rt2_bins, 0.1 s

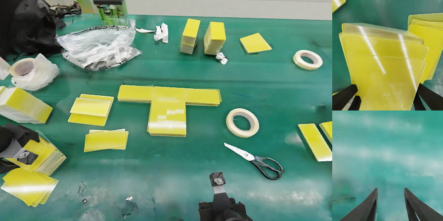R 198 -107 50, 34 4 -94, 16 -99 1, 41. L 317 430 70, -1 0 -100, -94 34 1, 70. Base. Camera 220 25 525, 49 -1 -87, 3 -100 2

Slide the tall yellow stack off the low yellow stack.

0 128 128 128 128 128 128 148 130 127 131 129 129 127 128 128 128 128
